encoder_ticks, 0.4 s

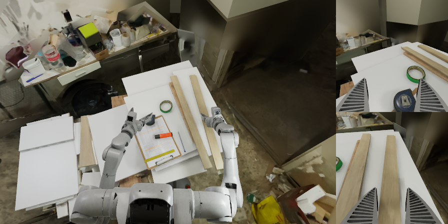R joints -69 -24 9 -120 17 -73 15, 611 -309 68, 73 13 -67, 18 -98 0, 68. L joints 82 9 7 -140 -8 63 -1, 574 117 139, 87 -23 -44, -26 -97 0, 118. Camera -87 -45 1257, 51 0 -86, 2 -100 1
1266,1770,2147,682,2240,1212,2213,68,2985,2145,2132,451,1956,2764,2036,118

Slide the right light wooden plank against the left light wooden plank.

1265,1769,2146,684,2242,1215,2218,68,2984,2146,2131,452,1956,2763,2036,120
